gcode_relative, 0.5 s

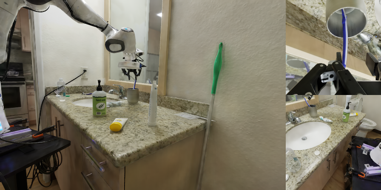R 647 -363 181, 55 16 -82, -25 97 2, 46. Camera -282 -843 221, 91 39 -15, 40 -92 4

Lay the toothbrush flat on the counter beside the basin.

G91 G1 X0.3 Y0.0 Z0.6 A0.1 B-0.2 C-0.2 S45.9
